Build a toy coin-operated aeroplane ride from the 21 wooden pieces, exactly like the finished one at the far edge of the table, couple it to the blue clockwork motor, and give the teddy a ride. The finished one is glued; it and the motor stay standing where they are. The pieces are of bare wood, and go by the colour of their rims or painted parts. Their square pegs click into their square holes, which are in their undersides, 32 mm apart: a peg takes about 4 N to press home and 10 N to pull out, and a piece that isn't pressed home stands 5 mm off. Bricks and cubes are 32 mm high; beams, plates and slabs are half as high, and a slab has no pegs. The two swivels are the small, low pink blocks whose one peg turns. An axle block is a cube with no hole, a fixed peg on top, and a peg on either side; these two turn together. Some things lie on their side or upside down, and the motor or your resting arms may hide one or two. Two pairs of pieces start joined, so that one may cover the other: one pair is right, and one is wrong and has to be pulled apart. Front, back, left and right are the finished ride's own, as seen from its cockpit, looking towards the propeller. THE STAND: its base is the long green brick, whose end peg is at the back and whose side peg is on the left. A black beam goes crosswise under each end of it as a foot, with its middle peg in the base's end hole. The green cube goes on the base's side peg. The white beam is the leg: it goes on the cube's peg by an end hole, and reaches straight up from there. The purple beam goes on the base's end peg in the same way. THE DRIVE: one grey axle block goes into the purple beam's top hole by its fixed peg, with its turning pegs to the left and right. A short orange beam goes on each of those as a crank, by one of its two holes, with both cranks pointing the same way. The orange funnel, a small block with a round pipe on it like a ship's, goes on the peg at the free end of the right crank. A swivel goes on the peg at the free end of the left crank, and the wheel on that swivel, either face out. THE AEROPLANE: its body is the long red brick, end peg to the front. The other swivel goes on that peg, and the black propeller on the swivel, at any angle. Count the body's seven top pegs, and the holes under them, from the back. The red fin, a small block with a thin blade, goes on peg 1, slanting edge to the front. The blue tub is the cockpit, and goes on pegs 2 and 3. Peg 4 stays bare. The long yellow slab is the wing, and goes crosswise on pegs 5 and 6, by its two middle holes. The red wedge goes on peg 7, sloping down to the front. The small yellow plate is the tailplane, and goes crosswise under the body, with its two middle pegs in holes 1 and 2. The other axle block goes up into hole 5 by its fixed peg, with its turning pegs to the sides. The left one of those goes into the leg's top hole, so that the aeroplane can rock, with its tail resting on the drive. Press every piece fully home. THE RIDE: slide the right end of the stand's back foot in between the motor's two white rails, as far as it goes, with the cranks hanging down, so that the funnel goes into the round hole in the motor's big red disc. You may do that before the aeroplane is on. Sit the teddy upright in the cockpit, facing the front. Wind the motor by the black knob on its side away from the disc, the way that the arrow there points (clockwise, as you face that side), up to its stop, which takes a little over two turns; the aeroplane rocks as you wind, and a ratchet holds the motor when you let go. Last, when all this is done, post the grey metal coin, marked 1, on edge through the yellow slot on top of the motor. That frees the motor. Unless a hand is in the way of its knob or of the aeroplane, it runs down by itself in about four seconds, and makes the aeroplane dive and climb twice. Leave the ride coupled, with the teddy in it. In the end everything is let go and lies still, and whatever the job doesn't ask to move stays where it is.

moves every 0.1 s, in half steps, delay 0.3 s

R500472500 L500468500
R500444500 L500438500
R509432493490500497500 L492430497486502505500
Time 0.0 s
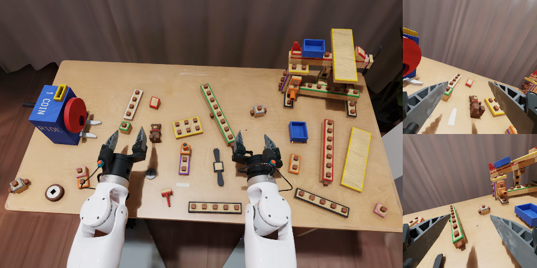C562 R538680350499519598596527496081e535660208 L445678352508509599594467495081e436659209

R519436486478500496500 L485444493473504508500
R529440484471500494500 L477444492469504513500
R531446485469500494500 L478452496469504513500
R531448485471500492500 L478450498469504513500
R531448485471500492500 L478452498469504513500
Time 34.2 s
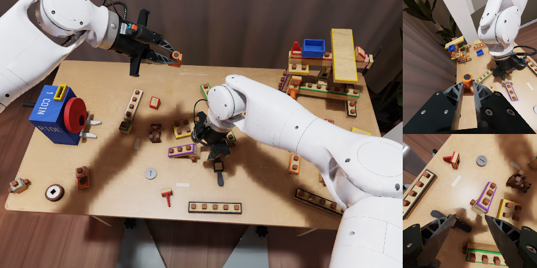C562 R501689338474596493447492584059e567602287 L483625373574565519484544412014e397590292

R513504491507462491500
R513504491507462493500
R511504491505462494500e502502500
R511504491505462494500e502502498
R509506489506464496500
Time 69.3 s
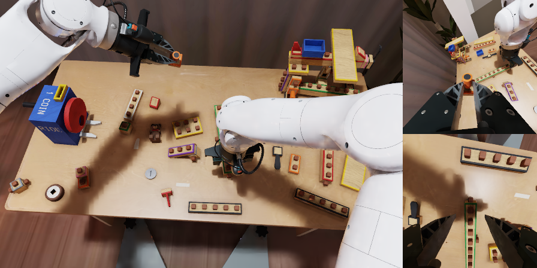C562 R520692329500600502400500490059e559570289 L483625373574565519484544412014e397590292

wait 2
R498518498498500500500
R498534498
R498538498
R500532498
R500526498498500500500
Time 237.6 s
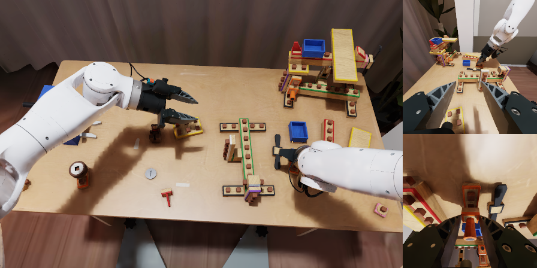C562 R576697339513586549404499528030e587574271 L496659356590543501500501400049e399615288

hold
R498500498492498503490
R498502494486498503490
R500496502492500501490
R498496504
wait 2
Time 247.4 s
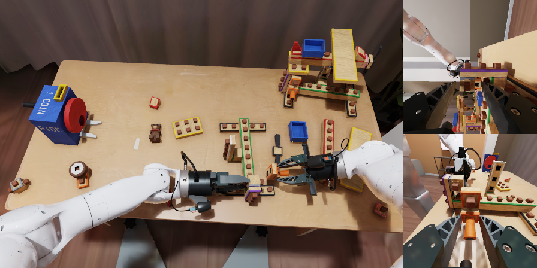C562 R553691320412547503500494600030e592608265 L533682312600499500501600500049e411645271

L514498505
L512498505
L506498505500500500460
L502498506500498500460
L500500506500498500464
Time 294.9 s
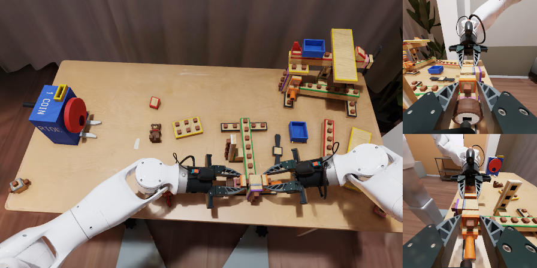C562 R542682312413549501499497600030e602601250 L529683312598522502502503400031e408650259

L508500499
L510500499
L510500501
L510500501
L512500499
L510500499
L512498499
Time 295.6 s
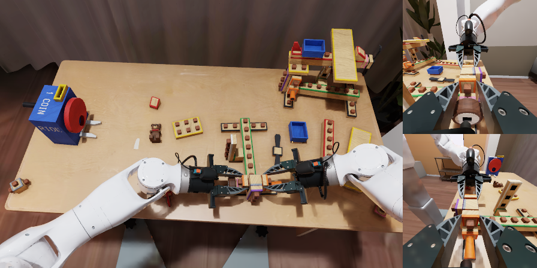C562 R542682312413549501499497600030e602601249 L531683312598522502501503400031e409651260

L510498499
R494500499 L508498499
R494498499 L500498498
R494498499 L494498497
R494498499 L492498497
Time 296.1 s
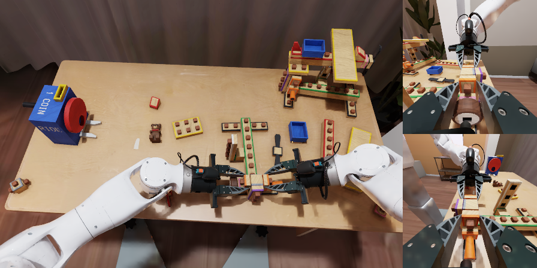C562 R542682312413550502500497600030e602601249 L532684312597522502502503400031e410651260

R496500498 L492500499
L492500499
L494500499
L496502498
hold
hold
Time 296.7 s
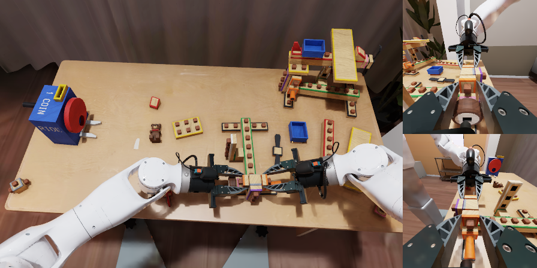C562 R541681312413549501499496600030e602601250 L531683312598522502501503400031e409651260

hold
hold
L502500500
L504500500
L504500500500500500519
L504500500500500500519
L504500500500500500516
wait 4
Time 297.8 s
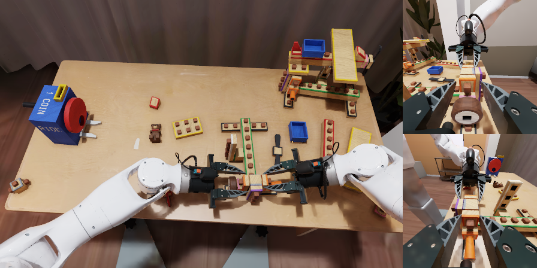C562 R542682312413549501499496600030e602601250 L530683312598522502501503400048e409650259

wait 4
L472492500
L442486501
L424484502499498506511
L426482502497496510511
L438480499497498508506
L438480499495496512500
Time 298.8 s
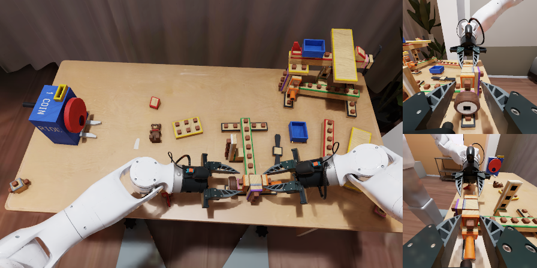C562 R542682312413549501499496600030e602601250 L524682312597523502502502400051e404649258

L432478502495494516500
L428472504496494518500
L450482502497496512500
L452480502497498512500
L440480499493496517500
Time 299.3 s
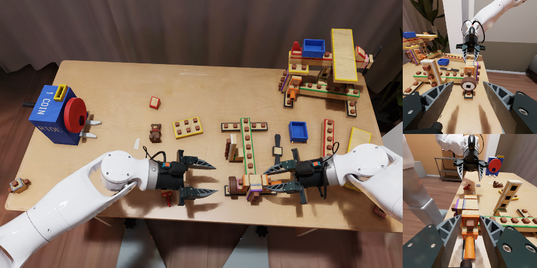C562 R542682312413549501499496600030e602601250 L507677312594534505506498400059e391641255

L428472506496494518500
L450478504499496512500
L450478502499496512500
L440476501495496516500e471464484
L428474504496494518500e469456485
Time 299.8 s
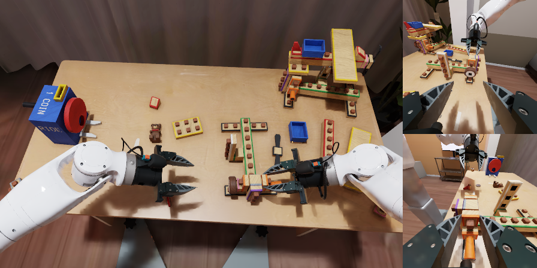C562 R541682312413549501499496600030e602601250 L493672313588547507510495401059e381631253

L452480502497496512500
L450482500495496512500
L440478499493496517500
L428472506496494520500
L452478504499496512500
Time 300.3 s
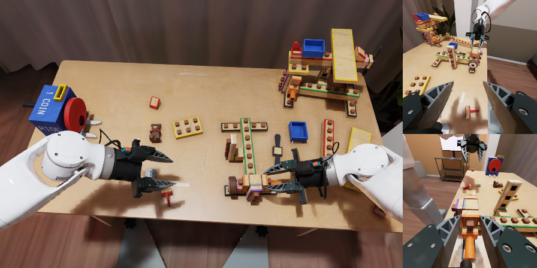C562 R541682312413549501499496600030e602601250 L478667313580559507516491402059e374621250

L452480504499498512500
L440480501493496517500
L426476506496494520500
L450482504499496512500
L450488502497496512500
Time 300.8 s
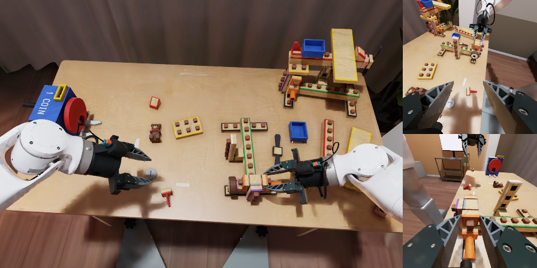C562 R541682312413549501499496600030e602601250 L463662313571570507521489403059e369610247

L436490501493496517500
L424488506494494521500
L448490506497494514500
L448496506497494514500
L434502503496494518500
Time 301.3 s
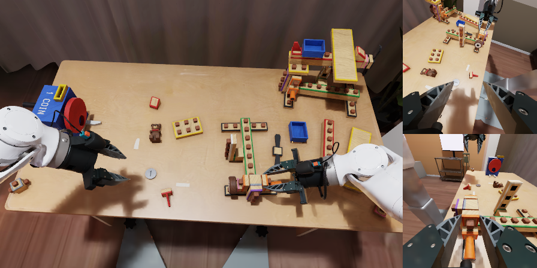C562 R541682312413549501499496600030e602601250 L447660313559580506527487405059e366600245

L424502504494494521500
L448500502495496514500
L450506504497496512500
L438514501495494516500
L426518502494492519500
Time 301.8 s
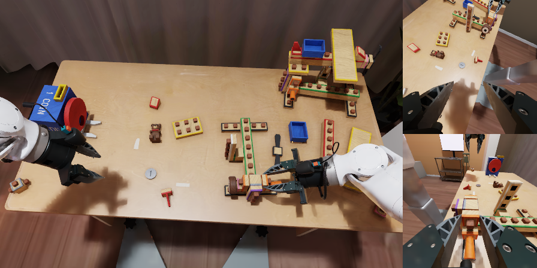C562 R541682312413549501499496600030e602601250 L434660314548588505533488406059e365595243

L452512502495496512500
L452516502495496512500
L444522501493496515500
L434528501493494517500
L458518501497496510500
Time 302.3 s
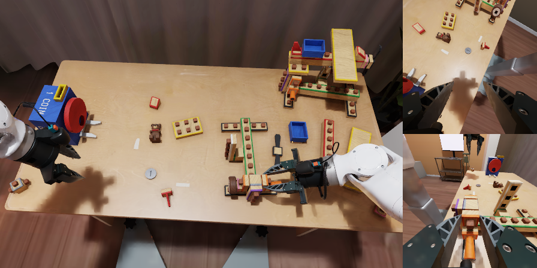C562 R541682312413549501499496600030e602601250 L420664315535593504538489408059e365592242

L458520499495496512500
L444528499493494517500
L438532501493494517500
L458522501495496510500
L460522501495496508500
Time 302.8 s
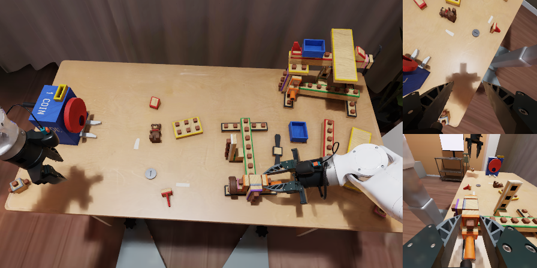C562 R541682312413549501499496600030e602601250 L405670315522598500543491410059e365594243

L446526502495494514500
L438530501495494516500
L462520501495496510500
L460522501495496510500
L446526504495496514500
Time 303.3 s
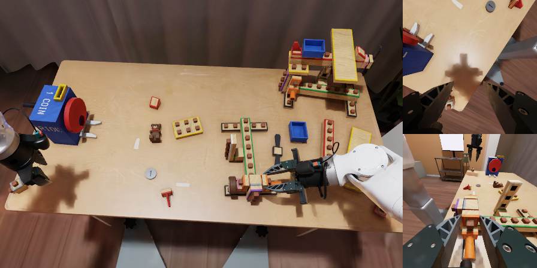C562 R541682312413549501499496600030e602601250 L389678316507600496549493413059e365598244

L436532501493494517500
L462520501497496508500
L462520501497496508500
L448524502495496514500
L452526500493496513500
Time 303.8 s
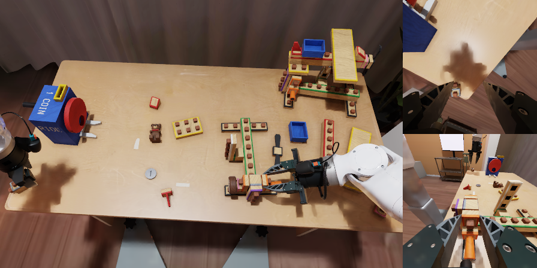C562 R541682312413549501499496600030e602601250 L377684316496600492553495415059e366602247

L464520503495496508500
L478512502499498506500e501496512
L484510501498498504500e501490510
L476504502499498506500
L476504504499498506500
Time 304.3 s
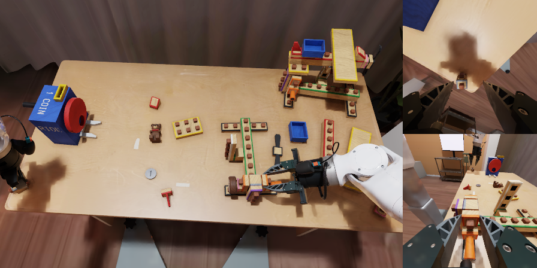C562 R541682312413549501499496600030e602601250 L367689316487598488556497418059e368605249

L484508503
L488506501498500502500
L488506501500500504500
L490506501500498504500
L488506501
